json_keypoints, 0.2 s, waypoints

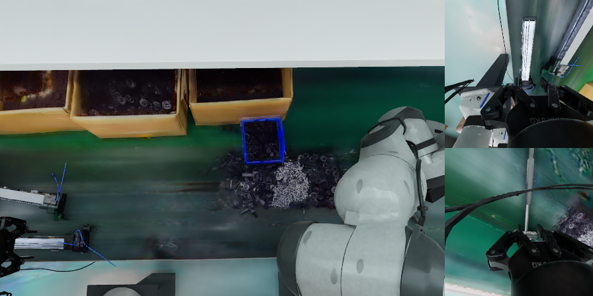R 405 -484 67, 3 2 -100, -49 87 0, 45. L 197 526 117, 0 -24 -97, 100 -3 0, 61. Camera 241 17 1059, 22 0 -98, -1 -100 0
{"right": {"points": [401.8, -485.9, 187.0, 421.2, -512.0, 67.1, 389.8, -455.6, 67.1]}, "left": {"points": [197.5, 555.2, 233.6, 237.5, 524.8, 117.4, 157.0, 527.0, 117.0]}}

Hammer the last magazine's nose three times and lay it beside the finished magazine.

{"right": {"points": [400.8, -485.2, 205.3, 419.6, -511.5, 85.3, 388.2, -455.1, 85.4]}, "left": {"points": [197.7, 555.3, 233.6, 237.1, 525.0, 117.4, 157.4, 527.3, 117.1]}}
